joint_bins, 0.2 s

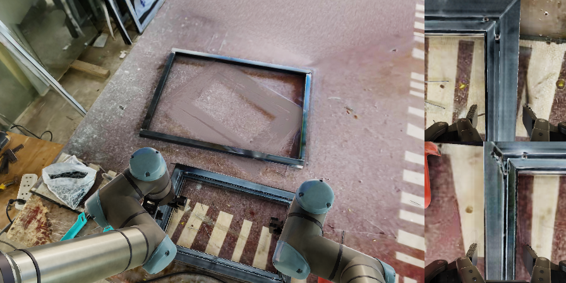R joints 85 -79 128 -141 -90 -8, 452 -163 33, 3 0 -100, -7 100 0, 61. L joints 62 -86 137 -147 -87 -31, 423 203 37, 11 1 -99, -7 100 1, 61. Camera 87 -64 1011, 51 19 -84, 34 -94 0

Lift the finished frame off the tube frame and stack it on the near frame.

128 123 126 136 128 128 181 128 122 125 137 128 128 180
